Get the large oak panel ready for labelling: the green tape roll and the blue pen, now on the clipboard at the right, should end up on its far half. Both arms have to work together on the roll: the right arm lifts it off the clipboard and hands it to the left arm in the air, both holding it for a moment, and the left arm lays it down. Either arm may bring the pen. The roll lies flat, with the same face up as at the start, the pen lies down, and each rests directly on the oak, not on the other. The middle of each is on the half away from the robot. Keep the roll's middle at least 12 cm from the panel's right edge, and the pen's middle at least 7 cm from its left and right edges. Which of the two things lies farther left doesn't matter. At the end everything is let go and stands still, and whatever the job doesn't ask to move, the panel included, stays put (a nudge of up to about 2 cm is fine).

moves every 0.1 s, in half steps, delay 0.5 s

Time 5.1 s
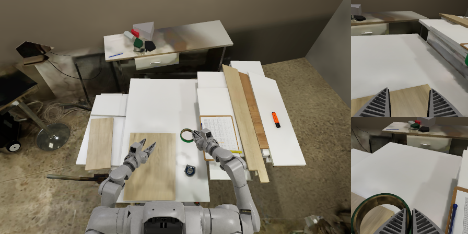C557 R532787414463557574589500545007e581778289 L470786400537546581592492462056e412778263

R470510509503498500494 L515498524501508507500
R480504508e521490508 L512498516500506503500
R491500505e522490509 L508496506
R504498504 L507496502
L504500499
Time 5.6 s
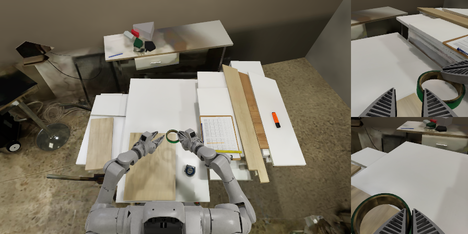C557 R512794416458556571586500551007e578779293 L484785411547550573585497447039e405776289

L503502497
L503502497
L503502497
L503502497
L503502497
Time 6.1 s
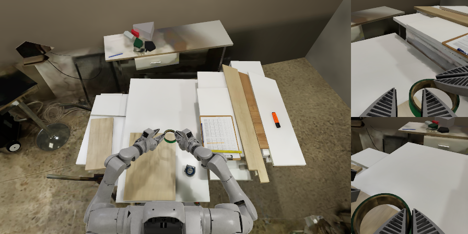C557 R508795417458556572586500551007e579778294 L486785414548550572583500445038e403773295

L503502497
L503500497
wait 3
L508508509
L514516517
L513518531
L512520538
L506520533e484484518
L502518526e477482514
L500516517
L500516511
